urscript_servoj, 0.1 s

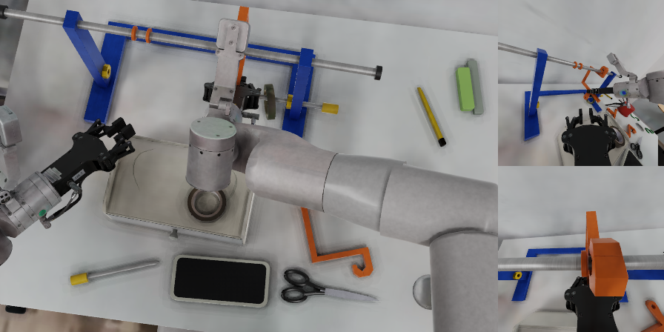R joints 79 -3 -103 -75 128 -6 -73, 526 87 115, 70 -2 -71, -4 -100 -1, 14. L joints -15 91 62 -113 -99 -25 -22, 406 247 163, 77 -61 -18, -47 -74 48, 18. Camera 129 14 1100, 25 3 -97, 13 -99 0
servoj([1.3871, -0.0601, -1.7978, -1.3079, 2.2354, -0.1053, -1.2763]) # right
rq_move(204) # right
servoj([-0.2532, 1.5900, 1.0738, -1.9781, -1.7217, -0.4425, -0.3798]) # left
rq_move(191) # left

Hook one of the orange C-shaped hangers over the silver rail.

servoj([1.3833, -0.0630, -1.7987, -1.2929, 2.2345, -0.1045, -1.2652]) # right
rq_move(255) # right
rq_move(195) # left
